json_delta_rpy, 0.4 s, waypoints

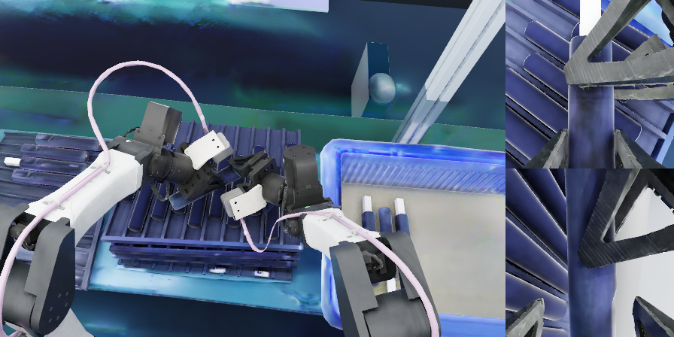R 395 7 260, 45 76 -47, 41 29 87, 62. L 377 53 271, 25 -60 -76, -80 -57 19, 31. Camera 8 -46 1051, 46 3 -89, 10 -100 2

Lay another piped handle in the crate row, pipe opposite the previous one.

{"right": {"position": {"x": 5.0, "y": 0.5, "z": -0.4}, "rotation": {"roll": -0.1, "pitch": -1.2, "yaw": -1.0}, "grip": 0.62}, "left": {"position": {"x": -0.1, "y": -0.3, "z": 0.2}, "grip": 0.00}}
